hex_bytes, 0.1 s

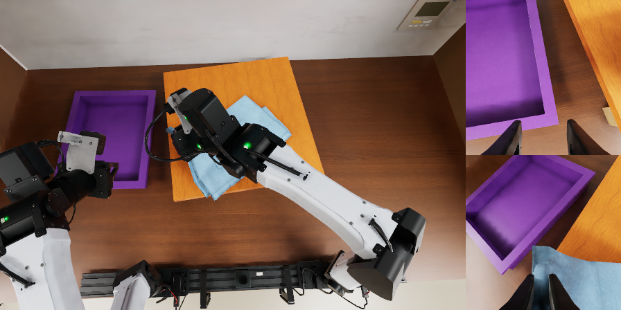R -125 525 261, -65 63 42, 69 25 68, 12. L -290 555 189, 9 77 63, 99 -1 -14, 33. Camera 794, 0 93 36, 100 0 0

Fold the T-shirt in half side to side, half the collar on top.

81A8137EB80A808806FFF800800800800800800A55
